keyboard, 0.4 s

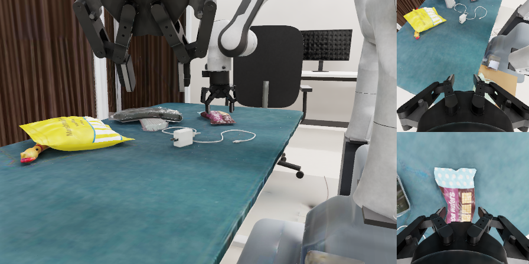R 84 207 1200, 3 100 -1, 96 -3 28, 85. L -49 22 365, 2 88 48, 100 -1 -3, 51. Camera 244, 0 23 97, 100 0 0

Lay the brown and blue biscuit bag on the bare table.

R> a1 f9 L> x1
